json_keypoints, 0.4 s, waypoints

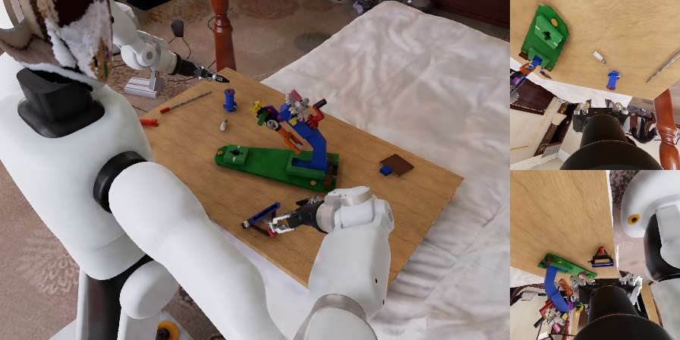R 324 -205 217, 12 76 -64, -98 19 4, 100. L 595 285 252, 79 -32 -52, 17 93 -33, 43. Camera -198 -616 1003, 52 49 -70, 69 -72 0
{"right": {"points": [309.9, -296.2, 294.0, 383.3, -216.6, 214.6, 265.1, -194.2, 219.0]}, "left": {"points": [500.7, 324.2, 314.7, 600.6, 314.6, 241.9, 590.1, 255.9, 262.5]}}

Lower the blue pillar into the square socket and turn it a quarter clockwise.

{"right": {"points": [307.4, -284.4, 281.2, 380.7, -204.8, 201.5, 261.1, -186.4, 201.6]}, "left": {"points": [495.9, 364.7, 268.4, 601.4, 350.2, 205.0, 579.5, 292.2, 212.5]}}
